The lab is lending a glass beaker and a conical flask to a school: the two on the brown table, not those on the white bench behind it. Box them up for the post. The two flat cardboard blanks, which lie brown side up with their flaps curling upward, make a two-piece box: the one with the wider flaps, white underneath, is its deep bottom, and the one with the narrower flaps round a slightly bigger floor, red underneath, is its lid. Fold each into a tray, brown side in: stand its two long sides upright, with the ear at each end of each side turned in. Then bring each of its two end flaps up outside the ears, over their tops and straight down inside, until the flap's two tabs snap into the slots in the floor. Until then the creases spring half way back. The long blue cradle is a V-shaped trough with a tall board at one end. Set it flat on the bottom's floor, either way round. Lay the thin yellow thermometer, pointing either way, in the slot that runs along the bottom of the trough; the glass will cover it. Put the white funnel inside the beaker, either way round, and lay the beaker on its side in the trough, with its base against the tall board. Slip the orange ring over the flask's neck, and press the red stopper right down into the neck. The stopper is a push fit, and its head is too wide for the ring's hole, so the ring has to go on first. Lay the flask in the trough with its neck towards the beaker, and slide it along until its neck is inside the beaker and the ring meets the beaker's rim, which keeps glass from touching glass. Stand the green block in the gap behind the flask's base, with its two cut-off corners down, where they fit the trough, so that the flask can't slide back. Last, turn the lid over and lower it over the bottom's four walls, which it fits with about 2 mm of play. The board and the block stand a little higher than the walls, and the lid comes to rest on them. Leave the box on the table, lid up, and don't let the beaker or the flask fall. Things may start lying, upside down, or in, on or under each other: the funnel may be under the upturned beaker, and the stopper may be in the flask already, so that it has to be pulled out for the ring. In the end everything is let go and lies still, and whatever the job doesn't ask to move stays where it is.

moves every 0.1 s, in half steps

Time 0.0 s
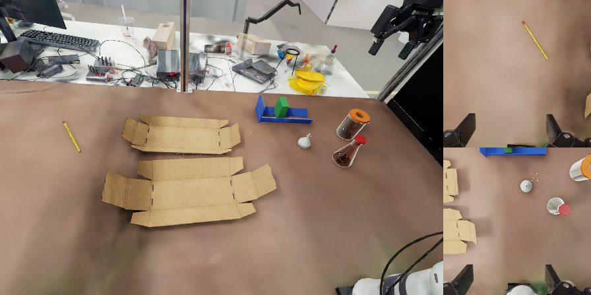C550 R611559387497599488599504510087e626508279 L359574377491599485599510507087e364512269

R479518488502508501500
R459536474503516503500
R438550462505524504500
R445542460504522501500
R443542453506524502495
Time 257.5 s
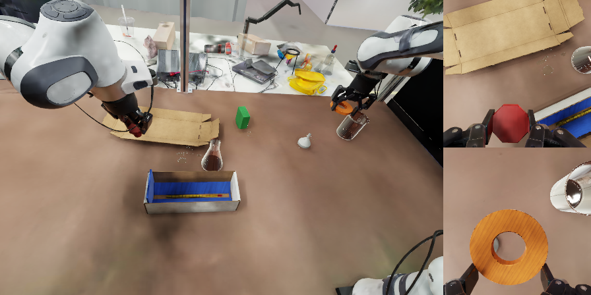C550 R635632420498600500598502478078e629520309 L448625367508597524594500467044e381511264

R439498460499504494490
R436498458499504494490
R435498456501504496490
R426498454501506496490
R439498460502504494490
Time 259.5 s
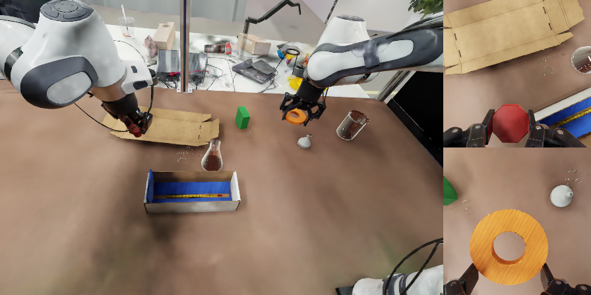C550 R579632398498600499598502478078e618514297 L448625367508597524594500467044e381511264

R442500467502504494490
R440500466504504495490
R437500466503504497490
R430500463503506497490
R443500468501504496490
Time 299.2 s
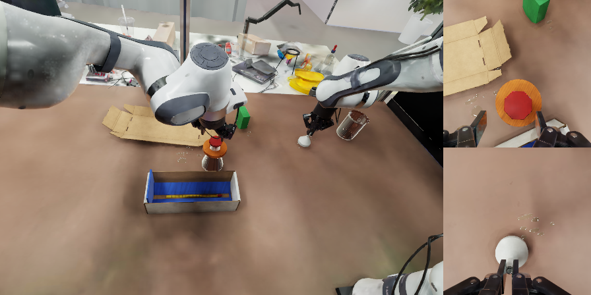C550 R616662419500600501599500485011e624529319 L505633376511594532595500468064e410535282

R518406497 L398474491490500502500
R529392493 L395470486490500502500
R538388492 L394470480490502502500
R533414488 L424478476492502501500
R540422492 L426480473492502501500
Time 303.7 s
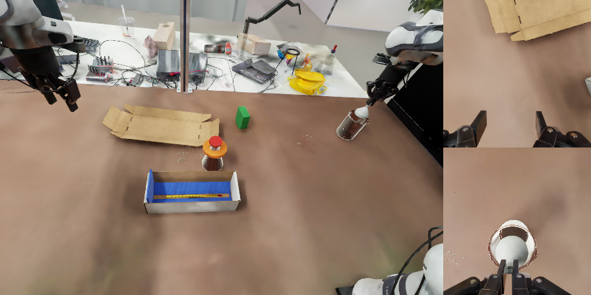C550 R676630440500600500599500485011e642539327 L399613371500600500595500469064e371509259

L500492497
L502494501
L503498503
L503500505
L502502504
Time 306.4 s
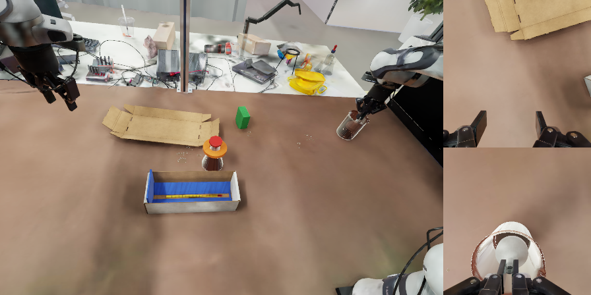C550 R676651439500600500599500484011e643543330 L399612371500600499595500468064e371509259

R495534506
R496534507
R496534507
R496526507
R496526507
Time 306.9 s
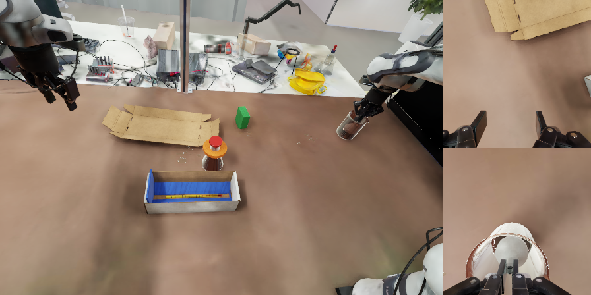C550 R676655438500600500599500483011e643545331 L399612371500600499595500468064e371509259

R496526507506496499490
R496528507506496499490
R498528506
R498522506
R498516506
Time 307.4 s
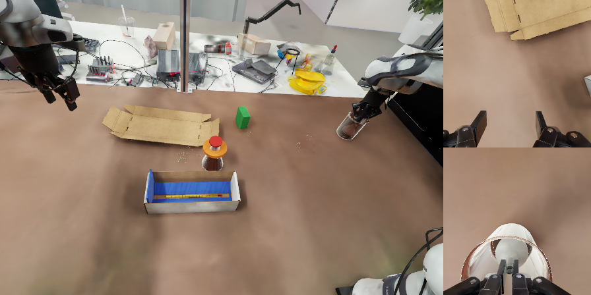C550 R676657439500600500599500484011e643546331 L399612371500600499595500468064e371509259

R498512506
R496510507
R498510506
R496510505
R499508502
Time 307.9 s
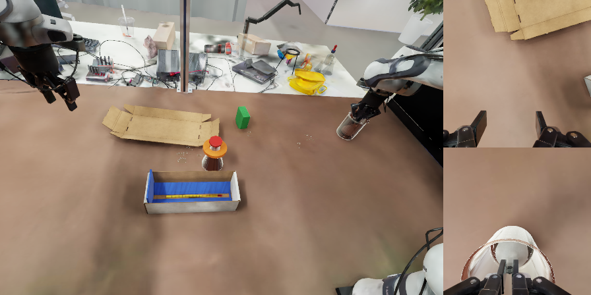C550 R675658439501600502599500485011e643546331 L399612371500600499595500468064e371509259

hold
hold
hold
hold
hold
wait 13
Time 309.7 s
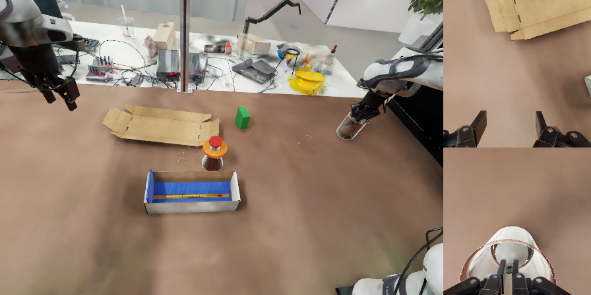C550 R675659439500600502599500485011e643546331 L399612371500600499595500468064e371509259

R500498500500502500514
R500498500500502500507
R500498500500502500507
hold
hold
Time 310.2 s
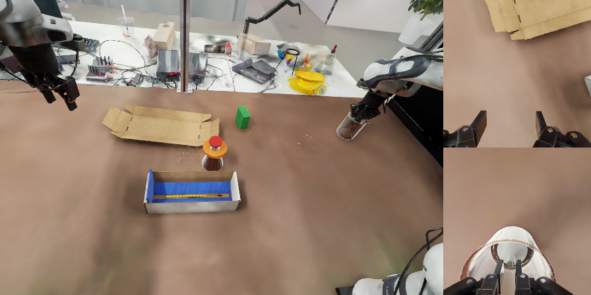C550 R675659439500600502599500485018e643546331 L399612371500600499595500468064e371509259

hold
hold
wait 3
R500466500
R500432500
R500402497
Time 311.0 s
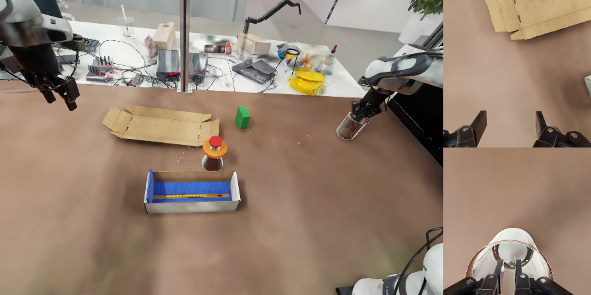C550 R675655440500600503599500484018e643544330 L399612371500600499595500468064e371509259

R501384493
R496394489499504494516
R493412489503508490516
R486446486510516482540
R480474481515522473539
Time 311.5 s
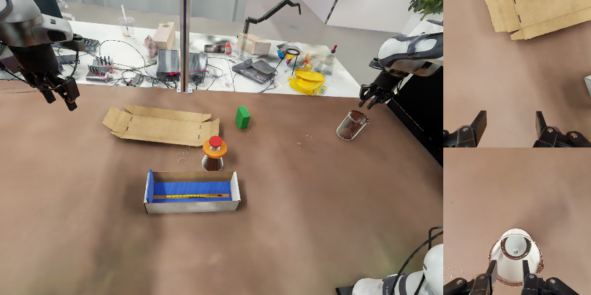C550 R674636442503600508598499479036e641537325 L399612371500600499595500468064e371509259

R472500477520526467540
R468514473524528465540
R473518470525530466540
R481516469525530466531
R490512471527530468522
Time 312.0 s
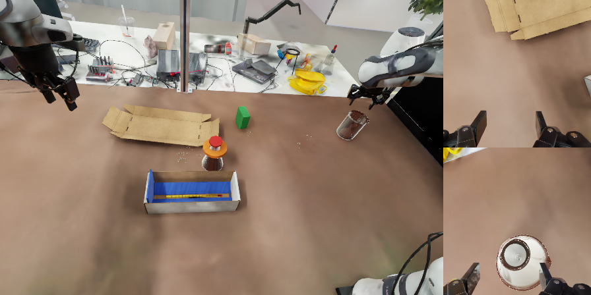C550 R669638442526594521590484458079e630531321 L399612371500600499595500468064e371509259

R492510475527530468513
R489510478528530469500
R488510480528530469500
R486512483528528469500
R486516489528528469500
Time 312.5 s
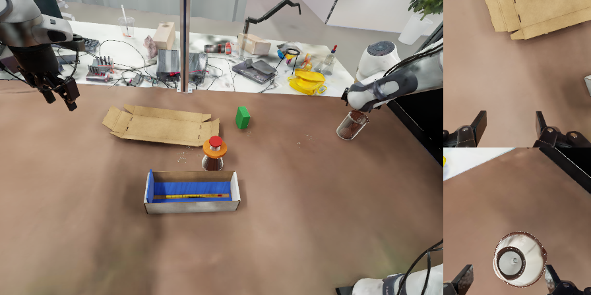C550 R667639440548583528575478437088e618530319 L399612371500600499595500468064e371509259

R487520494527528468500
R488524498528528466500
R490524502529526465500
R492522504528526463500
R495520503529528462500
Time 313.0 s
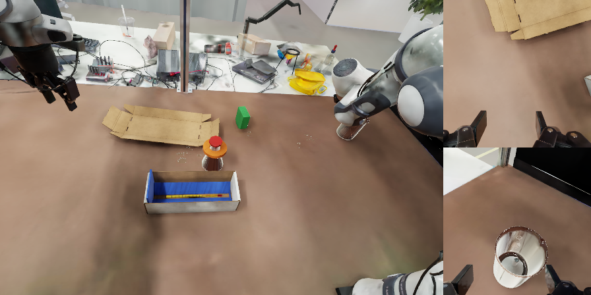C550 R664643438566569530557480420088e601537320 L399612371500600499595500468064e371509259

R498516506528528460500
R498508512527528458500
R497504516529528456500
R498502519529528456500
R498502519530528457500
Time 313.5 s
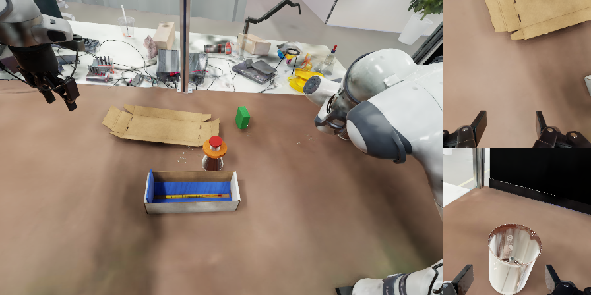C550 R662647436583550524535485407088e586551322 L399612370500600499595500468064e371509259

R493508518530528457500
R490512518529530459500
R485524518525524464500
R481532520517516470500
R480536517512510476500
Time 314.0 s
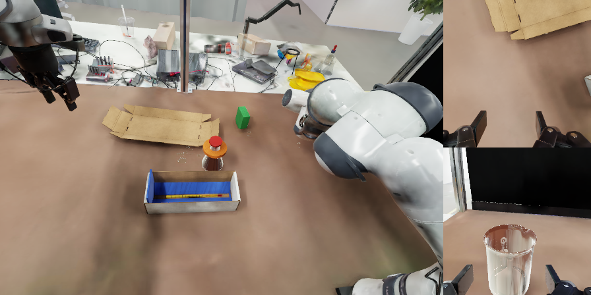C550 R660651436594531514517495402088e579568325 L399612370500600499595500468064e371509259

R483534514508508481500
R484528513507506485500
R485522511505504488500
R488520511503504490500
R490518510504504493500
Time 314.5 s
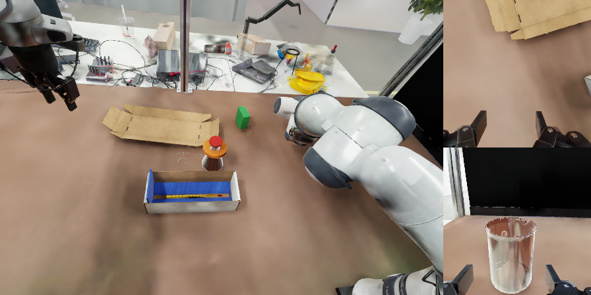C550 R657656437596524512513499401088e577578326 L399612370500600499595500468064e371509259

R491520508502504494500
R492520509502504494500
R495516509501504496500
R498512509
R498508509
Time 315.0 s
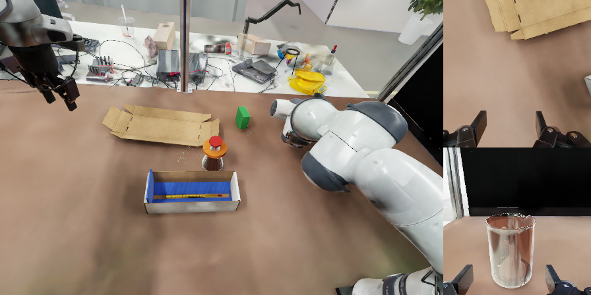C550 R656658437597522511512500401088e578581327 L399612370500600499595500468064e371509259

R499506507
R499504507
R499504507
R501506506
R501504506
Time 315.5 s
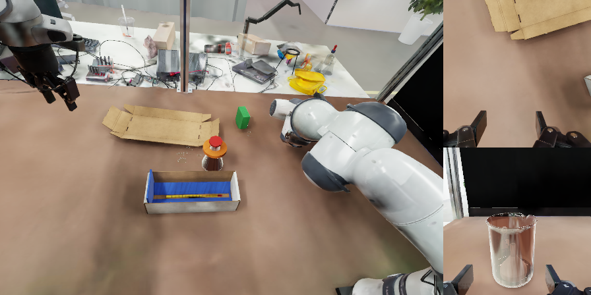C550 R656659437597521511511500401088e578582327 L399612370500600499595500468064e371509259

R500502503
hold
hold
hold
hold
hold
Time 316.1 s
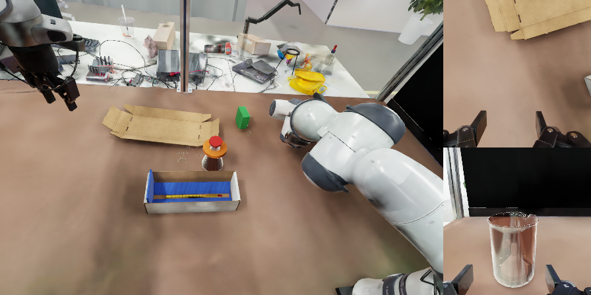C550 R656659438597521511511500401088e579583328 L399612370500600499595500468064e371509259

R524504499
R547508500
R566512502
R570514506
R555512509
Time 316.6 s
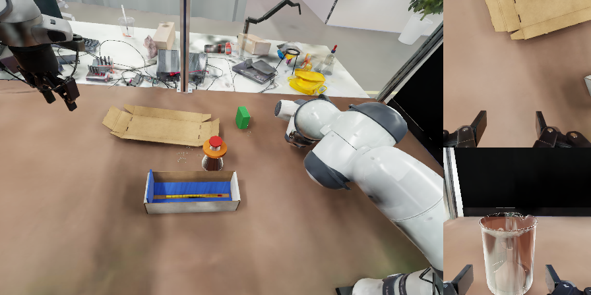C550 R664661437597522508508499400088e582584330 L399612370500600499595500468064e371509259

R545508509
R535502511500494497500
R529500511501494496500
R524498512501492496500
R523498513501492496500
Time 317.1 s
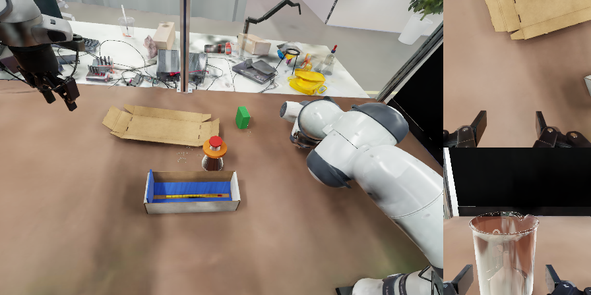C550 R669663437597522507507499400088e584585332 L399612370500600499595500468064e371509259

R523498513501492498500
R524498515501492498500
R527496515501492498500
R528496513503494497500
R524496512501494496500
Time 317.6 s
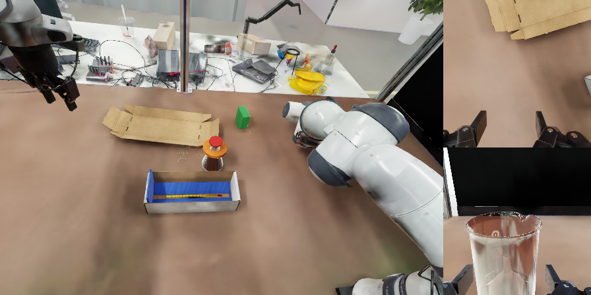C550 R672663438597522507507499400088e585586332 L399612370500600499595500468064e371509259

R517496511501492496500
R510494513501492496500
R508494512501492496500
R508494512501492496500
R508494512501492496500
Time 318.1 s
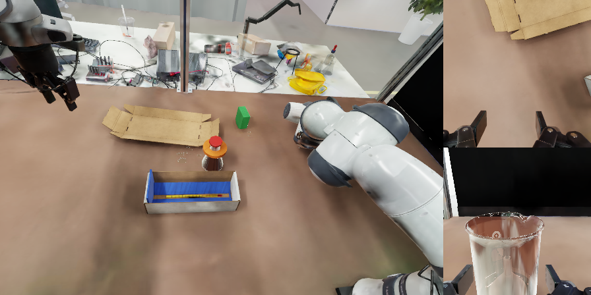C550 R673663438597522508509499400088e585586333 L399612370500600499595500468064e371509259

R508494509501494498500
R505496504501496498460
R503496500503498500460
R500498497503500500460
R498498496503500500460
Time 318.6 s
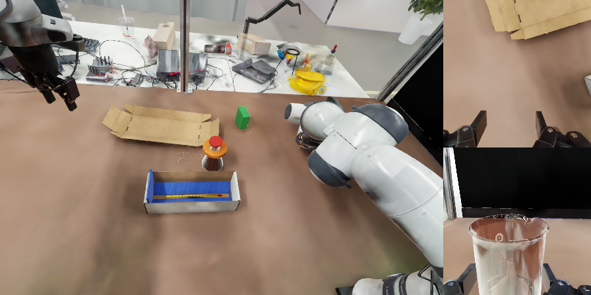C550 R675663440597521510511499401081e586587333 L399612370500600499595500468064e371509259

R498498496502500501460
R498498496500500500460
R498498496
R498498496
R497498497
R497498497
R497498497
R497498497
R497498497
R498498496
R500498497
hold
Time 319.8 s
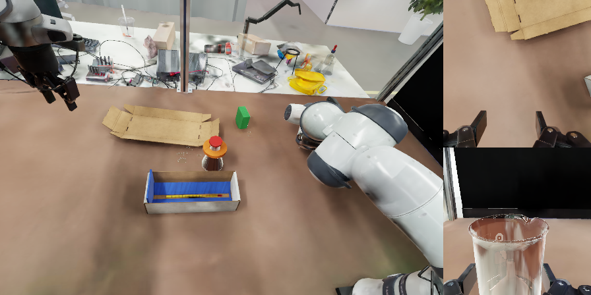C550 R674663439597520511511499401081e585586332 L399612371500600499595500468064e371509259

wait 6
R494462498
R489426494
R466392482499502507490
R445370470498500512490
R425362456496500517490
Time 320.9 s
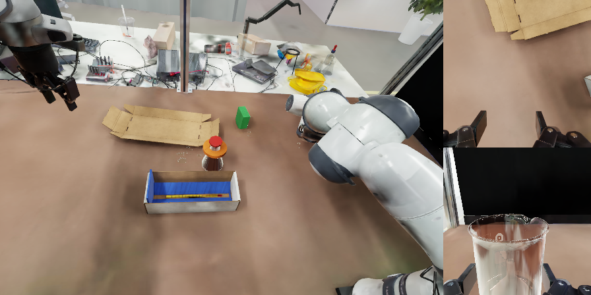C550 R670650439597523511511501401081e581576328 L399612371500600499595500468064e371509259

R417364447495500519490
R413374439493500521490
R413384436493500521490
R418408440493500521490
R422428443493500521490
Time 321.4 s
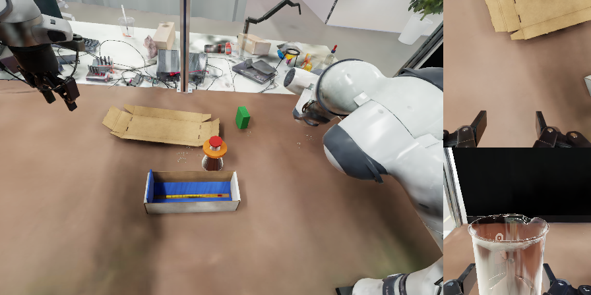C550 R652628430593535510510501401081e576553315 L399612371500600499595500468064e371509259

R430446450495500519490
R430460453496500520490
R427470453496500523490
R422476453497500526490
R417482452497500526490
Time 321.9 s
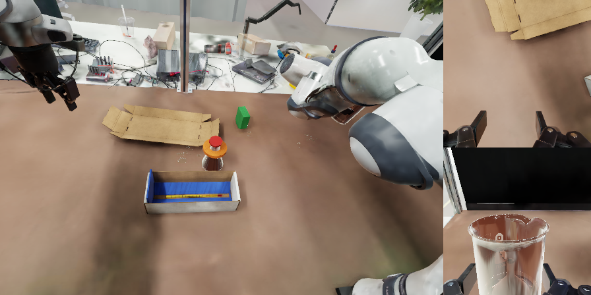C550 R638623421588547510511500401081e577540305 L399612371500600499595500468064e371509259

R415486453497500526490
R413490451497502526490
R434492464496502520490
R433492465498502522490
R430494465496502523490
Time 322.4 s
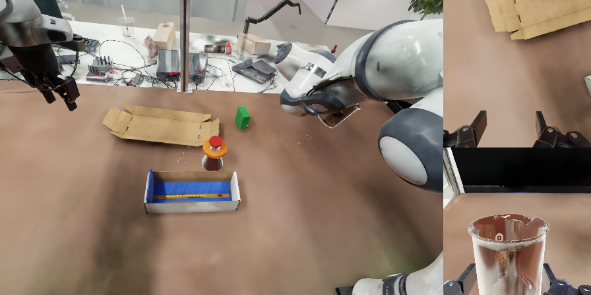C550 R623622413581558509511500401081e579533298 L399612371500600499595500468064e371509259

R420494462497502526490
R435492469498502522490
R429492467498500522490
R426492464499502523490
R415494461498502524490
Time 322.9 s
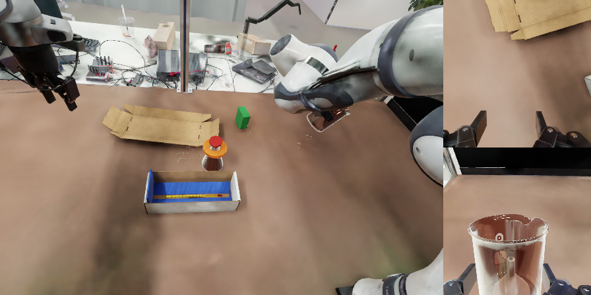C550 R610623406574567508512499401081e583527293 L399612371500600499595500468064e371509259

R430492468499504520490
R429490467501504521490
R424492466502504523490
R415492461501506524490
R432492470501506521490
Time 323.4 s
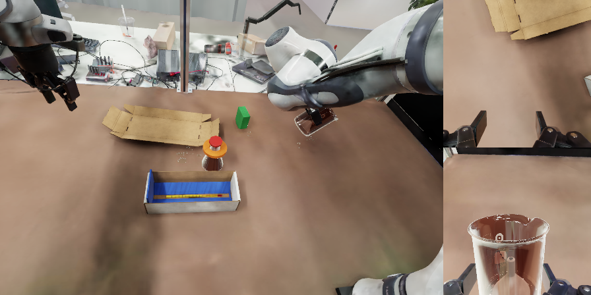C550 R597623399565576507513498401081e586523289 L399612371500600499595500468064e371509259

R429490467501506521490
R426492467502506523490
R415492461501506524490
R430490468502506520490
R427490468501506521490
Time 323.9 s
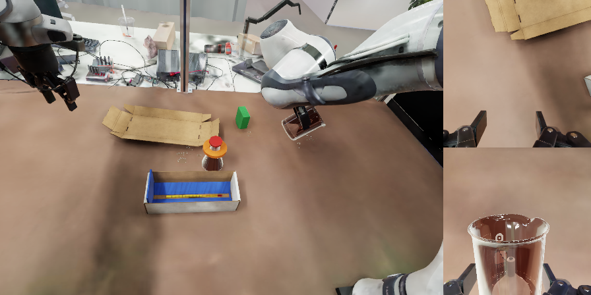C550 R584623392556583506513499401081e590520286 L399612371500600499595500468064e371509259

R424490466499506523490
R414492463500506526490
R431490471502506520490
R427490468501506521490
R423490467502508523490
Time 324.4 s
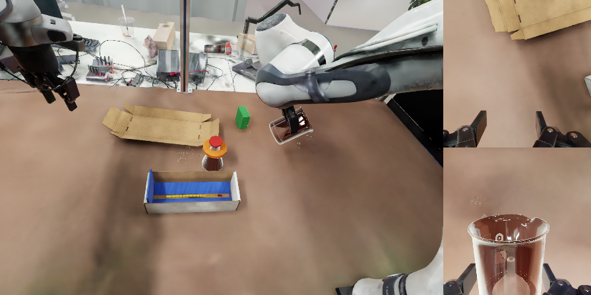C550 R571623385546589505513498401081e593517284 L399612371500600499595500468064e371509259

R413492464500508526490
R429492475501506521490
R425492474502506523490
R421492473502506523490
R409494469501508527490
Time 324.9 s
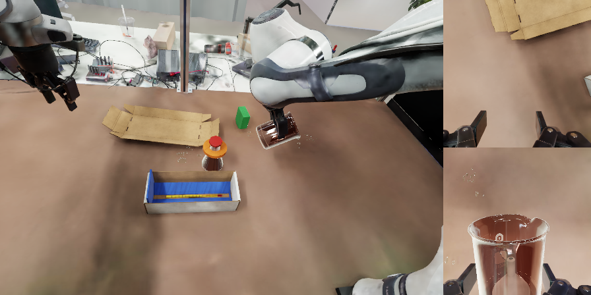C550 R558623377536593502513498401081e596516282 L399612371500600499595500468064e371509259

R424494479502506523490
R421494479504506524490
R420494478502508525490
R409494472503508528490
R426494480502508523490
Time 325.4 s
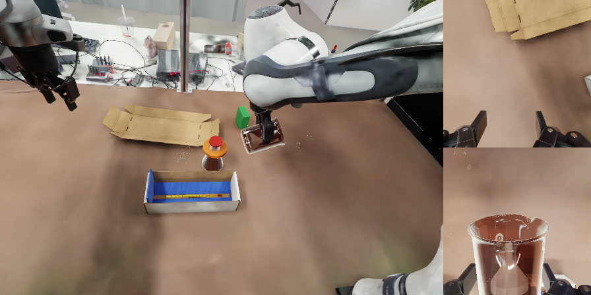C550 R544623370525597501513498401081e597514281 L399612371500600499595500468064e371509259

R421494479502508523490
R417494478502508525490
R406494472503508528490
R423494480501508524490
R423492477501508524490
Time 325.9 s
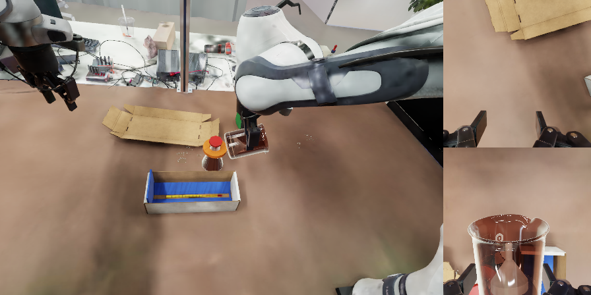C550 R531623363513599500513498401081e598514279 L399612371500600499595500468064e371509259

R417492478500508526490
R408494473501508527490
R424494482502508523490
R423498480501508524490
R418502479500508526490
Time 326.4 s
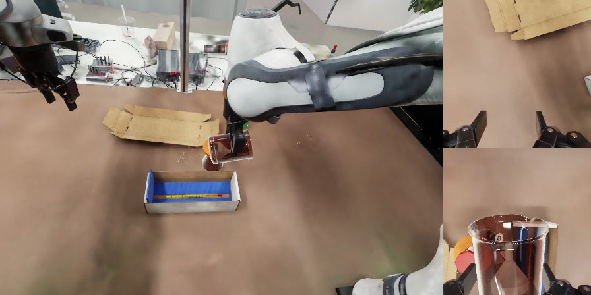C550 R518624356502600499513499401081e598514278 L399612371500600499595500468064e371509259

R408504476500510528490
R405514473500508526490
R405522473501508521490
R405530476500508518490
R429526495503508513490
